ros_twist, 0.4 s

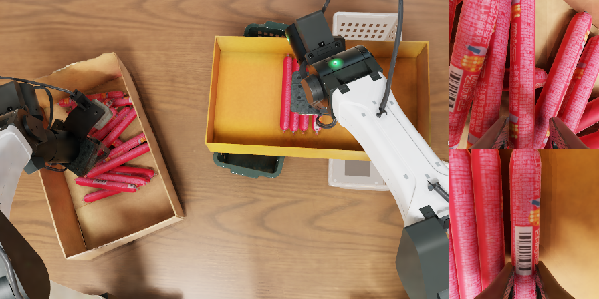R 405 -99 114, 23 -2 -97, -6 -100 1, 16. L 325 324 51, 16 -29 -94, -53 -83 16, 30. Camera 144 -3 875, 21 9 -97, 2 -100 -9

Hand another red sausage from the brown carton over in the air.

right_twist: {linear: {x: -0.003, y: 0.000, z: -0.004}, angular: {x: 0.00, y: 0.03, z: 0.00}}
right_gripper: {position: 0.031}
left_twist: {linear: {x: 0.001, y: 0.001, z: -0.001}, angular: {x: 0.00, y: -0.01, z: 0.00}}
left_gripper: {position: 0.010}
